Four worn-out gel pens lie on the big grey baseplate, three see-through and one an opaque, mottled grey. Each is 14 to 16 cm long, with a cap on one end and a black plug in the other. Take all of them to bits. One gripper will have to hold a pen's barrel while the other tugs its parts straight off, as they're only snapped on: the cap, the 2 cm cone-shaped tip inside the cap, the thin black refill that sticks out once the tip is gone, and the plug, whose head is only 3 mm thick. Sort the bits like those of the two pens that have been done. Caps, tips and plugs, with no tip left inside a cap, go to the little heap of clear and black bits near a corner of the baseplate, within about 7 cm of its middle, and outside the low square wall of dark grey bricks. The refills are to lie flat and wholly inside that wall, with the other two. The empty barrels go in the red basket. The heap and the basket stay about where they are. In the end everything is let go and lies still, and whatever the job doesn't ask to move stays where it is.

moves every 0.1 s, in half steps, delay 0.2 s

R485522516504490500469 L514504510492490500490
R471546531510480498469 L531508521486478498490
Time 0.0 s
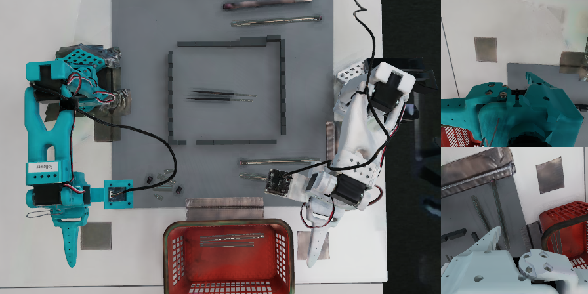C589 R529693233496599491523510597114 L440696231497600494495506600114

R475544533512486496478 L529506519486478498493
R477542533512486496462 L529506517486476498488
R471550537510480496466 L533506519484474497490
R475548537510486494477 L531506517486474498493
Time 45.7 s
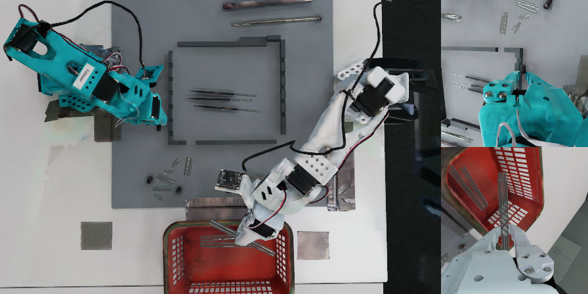C589 R500688214454567442518571568008 L468712262531592476405531497007

R516542439518476497493 L484508441499510518494
R512556446520478497493 L484510443501506516494
R509546466516486497493 L489506462502504510494
R507546478512490498493 L491510474502504508494
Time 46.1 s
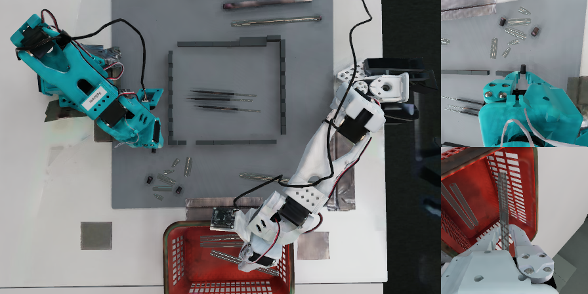C589 R500695203463574444509563577008 L466713251520594474402520499007

R503546482510490498493 L493512480
R505548484510492498493 L493512482500500504494
R504538486508492498493 L495508484500500504494
R506532488508492498493 L494506486
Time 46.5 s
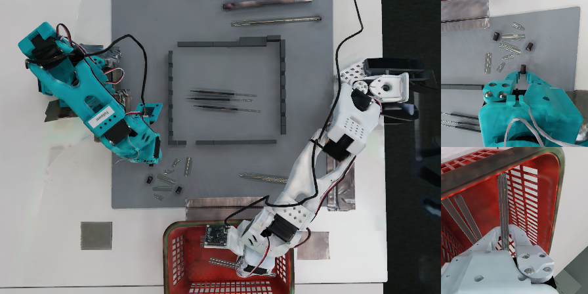C589 R500704201467580449508556583008 L465716248516595475401516500007

R506524488506494500493 L496508490
R508520490506494500493 L496508494
R508518490504494500493 L496506496
R506518492504494500493 L496508498
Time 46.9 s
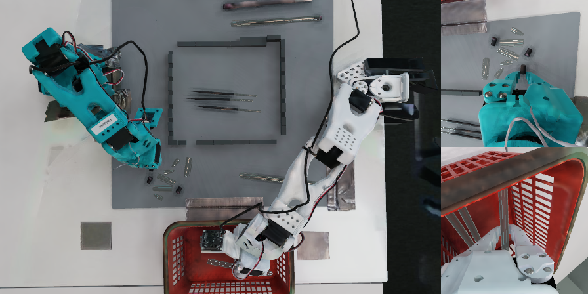C589 R499709199468581451506553584008 L465717246515595474401516500007

R508516492504494500493 L496508498
R508516492504494498493 L494508500
R508512492504496498493 L494506500
R508508494502496500514 L494504498502500502514
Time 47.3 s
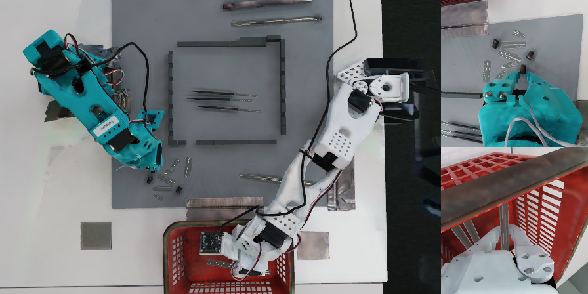C589 R499712199469582452505552586008 L466718245516595473401517500007

R508504494502496500512 L496502498502500502510
R510502494502496500509 L496502498500500502507
R510502494 L494502500
R510504494 L496500500
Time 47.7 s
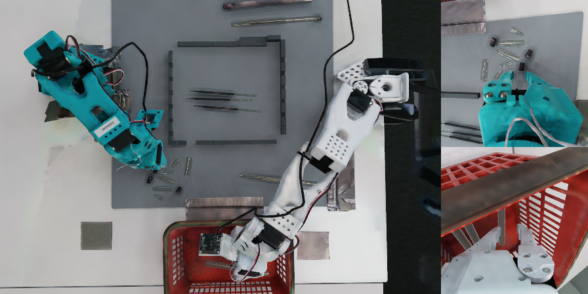C589 R498712199469583453505551586018 L465719246515595474401516500016

R506504496
R504502498
hold
hold
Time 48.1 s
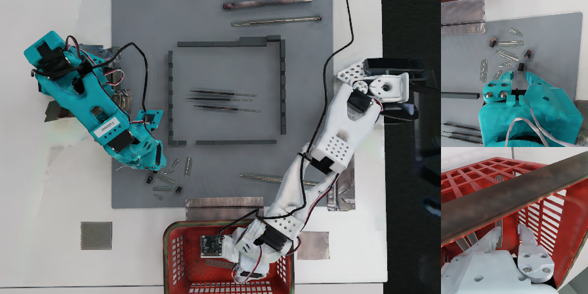C589 R499713198470583453504550586018 L465719245515595474401516500016

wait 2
R504470504494502502500 L502476504498504496500
R506442510488504504500 L504452510498508492500
R509426516484508503500 L511460520495512484500
R511436520486510500500 L517478527493514478500
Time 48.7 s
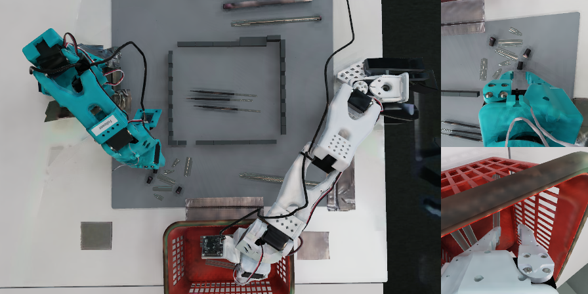C589 R500706198468580449502555584018 L464715247515596475401516503016

R511440520488510500500 L515490533497510478500
R517448533490518490500 L519490539497512472505
R524460547495526478500 L520488547499512466505
R526478553501528474500 L522488549501510464506
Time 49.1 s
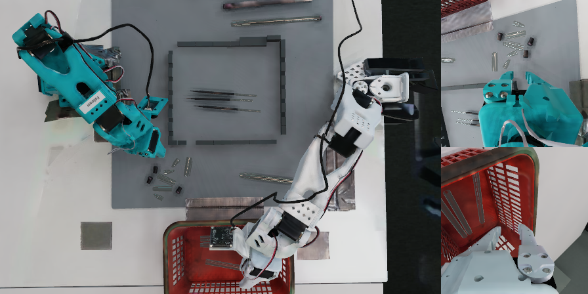C589 R502692202464573442509564576018 L467711252527591468407533514017

R524490553503528474500 L522488549505508464500
R522502551507526474500 L518490547511506464500
R520506551507528474500 L518490547513502464500
R520510551507528474500 L513496528509498480500
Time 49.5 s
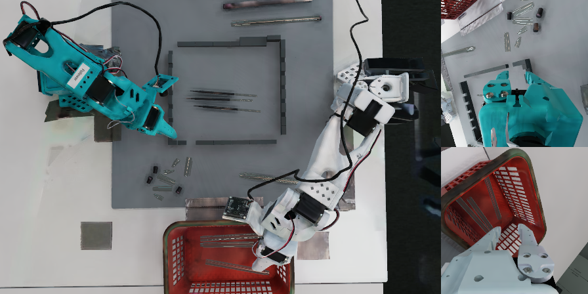C589 R508688211468579448533560573018 L472709261548581467421556523023

R520512549509528476500 L506498510502496494500
R518514549509530476500 L500502506
R520514549511530476500 L500502504
R520516549511530476500 L500502504
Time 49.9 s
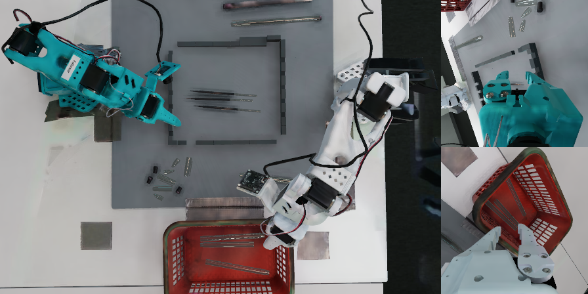C589 R512689219474586457555550566018 L473708264556577469426563525023

R518518551511532478500 L500502506
R516520551513532478505 L500502504
R516522549515532478505
R516528549517532479500
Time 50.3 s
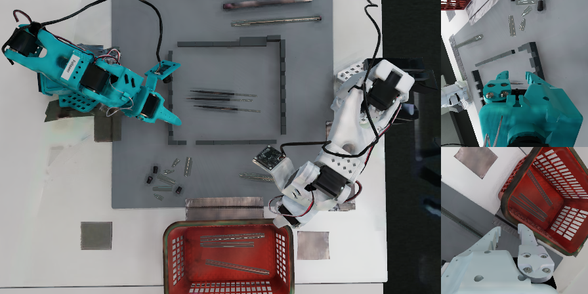C589 R516691227480592467574536556020 L473708265555578470426562525023

R516532549517532481500
R515548543521528481500
R513556536521522481500
R509546526517516485500
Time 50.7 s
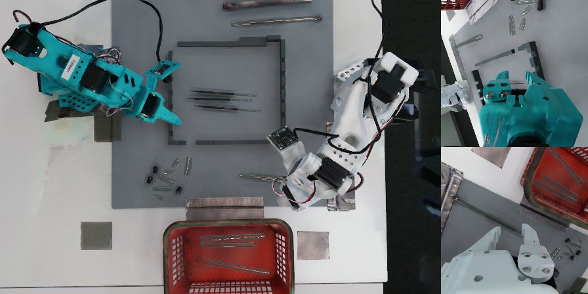C589 R520697235488597480587520544023 L473708265556578470426562525023

R505542518514512488500
R503542516514510488500
R503540516514508490500
R503534516512508490500
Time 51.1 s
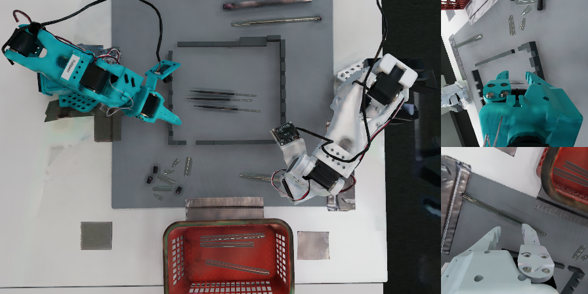C589 R521704237494599488591510540023 L473708265556578470426562525023

R503530516510506492500
R502528514510506492500
R502526514510506492500
R504524514508508494500
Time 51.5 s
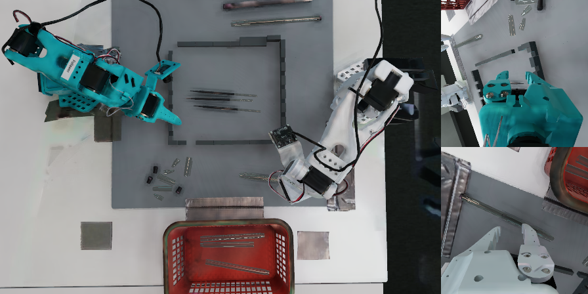C589 R521709238497600492592506540023 L473708265556578470426562525023

R504524514508508494500
R504522514508506494500
R502514514506550494500
R502510514504594494500
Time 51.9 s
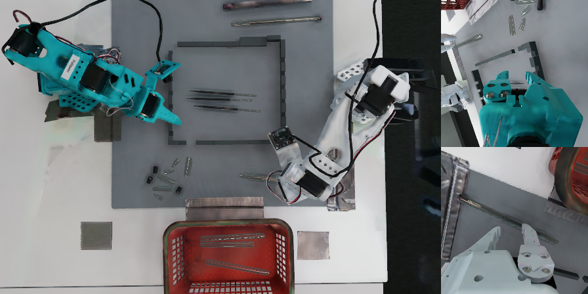C589 R521712238499600494592504539023 L473708265556578470426562525023

R504510512504604496500
R504508508502604496500
R502506508502604496500
R500504506502606498500
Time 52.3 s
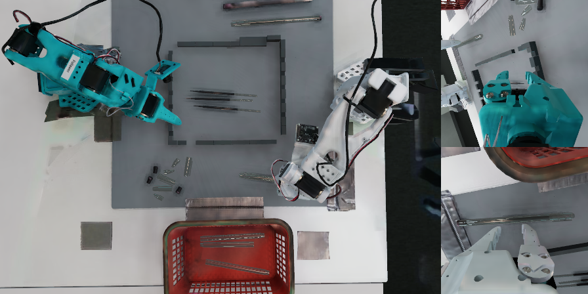C589 R521713240499600496594499466023 L473708265556578470426562525023

R498502502500606498500
R498500500500608500500
R498502502500608500500
R498500502500608500500
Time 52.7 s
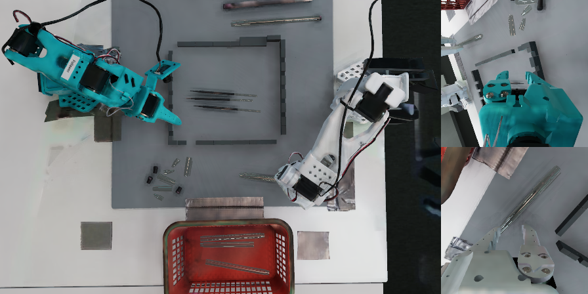C589 R521714240498600497541498409023 L473708265556578470426562525023

R498500502500562500500
R496500502500516500500
R496502504
R496502504
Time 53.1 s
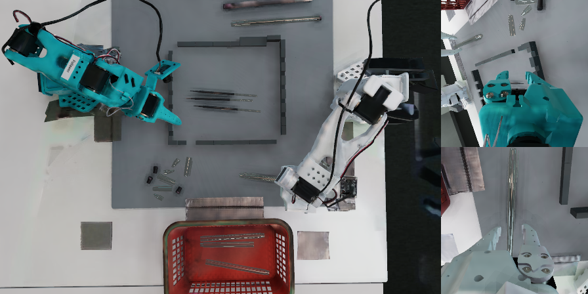C589 R522714240497600497496497400023 L473708265556578470426562525023

R494500502
R496500504
hold
hold
hold
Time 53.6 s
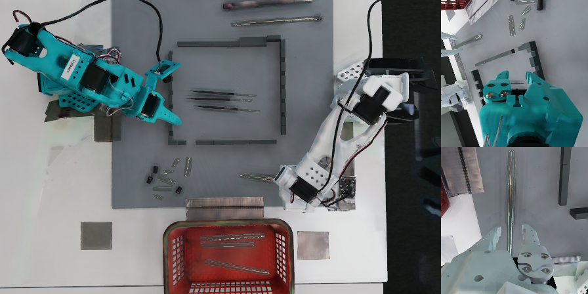C589 R521714240497600497495497400023 L473708265556578470426562525023

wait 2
R500514500
R500524500
R502528502
R506522506
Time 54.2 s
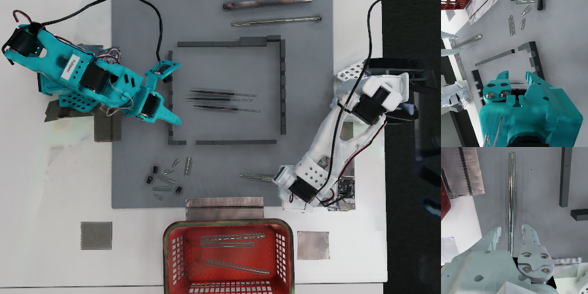C589 R520715239496600495495494400023 L473708265556578470426562525023

R508522508
R508522510
R510524510
R510518510
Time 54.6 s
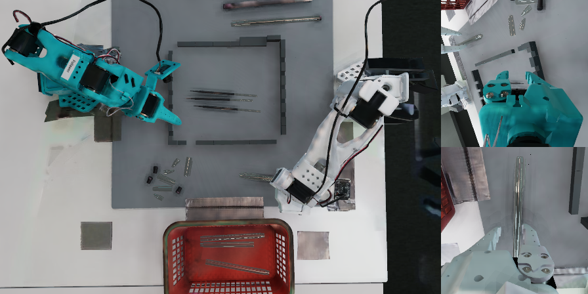C589 R519718238495600493495493400023 L473708265556578470426562525023

R509512516504502496490
R509508520504504496490
R507506516504504498480
R506506510504500498485
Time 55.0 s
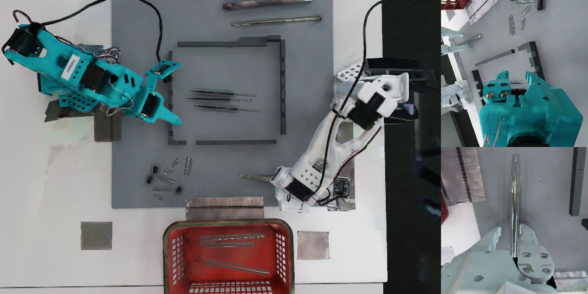C589 R520719240496600495493494400015 L473708265556578470426562525023

R506504508502500498493
R506506508502500498493
R506506508502500498493
R506504508
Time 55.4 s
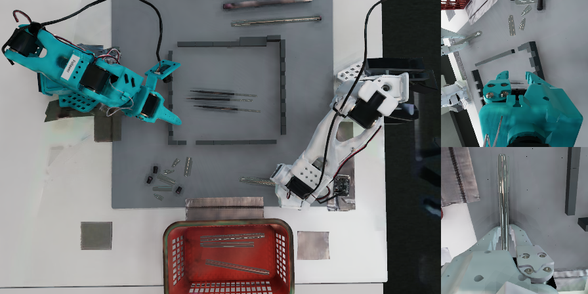C589 R520720240496600495493495400008 L473708265556578470426562525023

R506504506
R504504506
R504502504
R502502502
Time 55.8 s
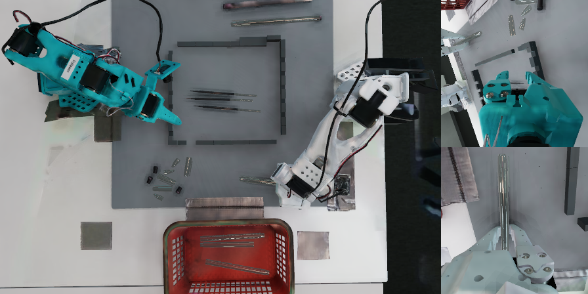C589 R520720241496600495493494400008 L473708265556578470426562525023

hold
hold
R496476510500494500493
R489452520500486500493 L500498500
R473450531496474506493
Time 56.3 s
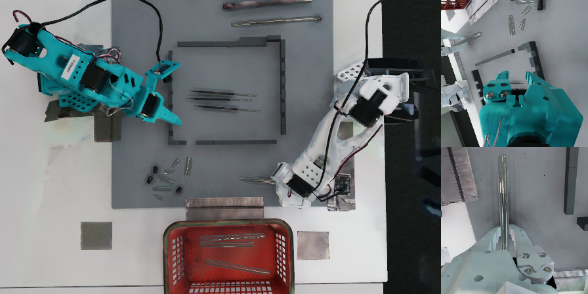C589 R521719242497600497493497400008 L473708265556578470426562525023

R461460539490466510493
R456466547492466512493
R460470553496466512493
R460472551495468516493
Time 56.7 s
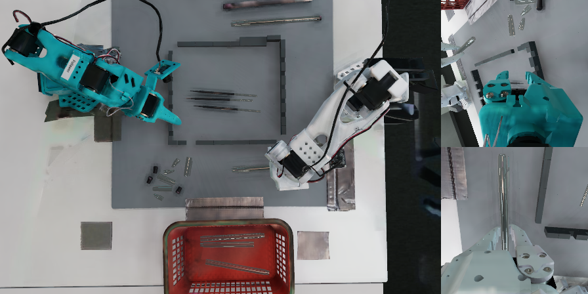C589 R514711251494600494518495402008 L473708265555578470426562525023

R460476549495468520493
R465482543497470522493
R467484539499474526493
R469484535499474530493
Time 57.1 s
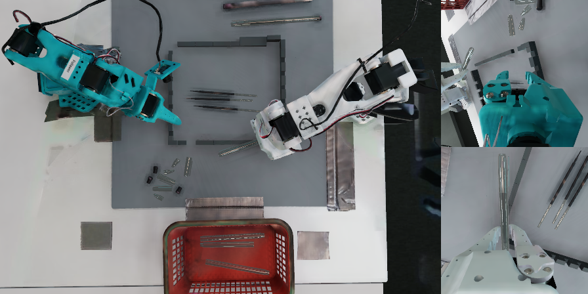C589 R508708262486599492542499409008 L473708265555578470426562525023

R471486531503476532493
R473488529505476532493
R475490529509476534493
R475490527509478532493
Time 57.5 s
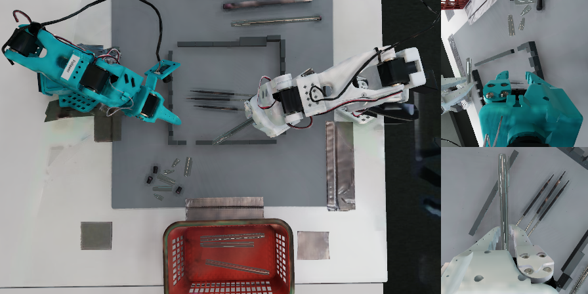C589 R502706269469595491558511419008 L473708265555578471426562525023

R477490525513480532493
R477492523515480535493
R479492523515482533493
R479492523519484533493
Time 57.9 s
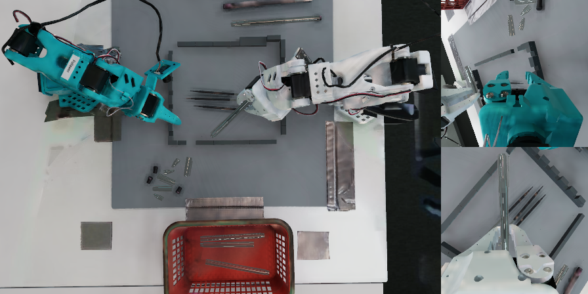C589 R498706274451587493566532431008 L473708265555578471426562525023

R479490523521484533493
R481490521523484531493
R481492521523486531493
R481492521525488529493 L516500499498498496500
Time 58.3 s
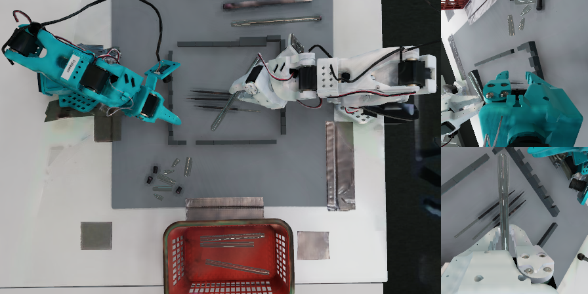C589 R495706279435576498564554446008 L473708265555578471426562525023

R481492521527488527493 L530500495496494492500
R483494521529488525493 L532504495496494492500
R485498522529490521493 L530504495496496492500
R492498514518496511493 L518502499
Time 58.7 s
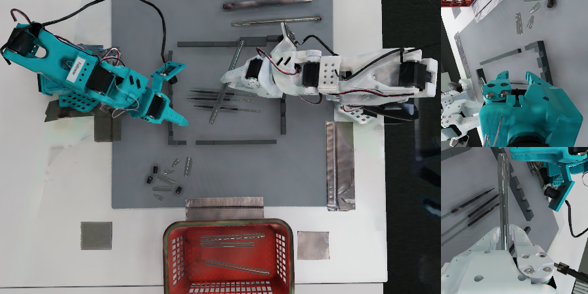C589 R491704283420560504555576465008 L478708264560574470429567521023

R492500512514496508493 L518502499498496498500
R490498514520494513493 L524500497498496494500
R492500514518496511493 L520502497498496496500
R494498508512498508493 L514500498
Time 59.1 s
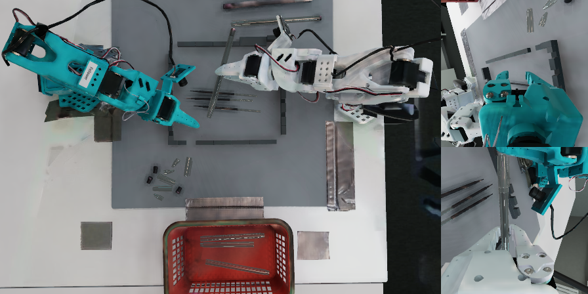C589 R489704286415551509548585478008 L482708263564571470431570519023

R494500506512496506493 L512498502498496496500
R492498508516496509493 L514498508498494496500
R492498510516498509493 L514500510498492496500
R494500512516498509493 L514500508498494496500
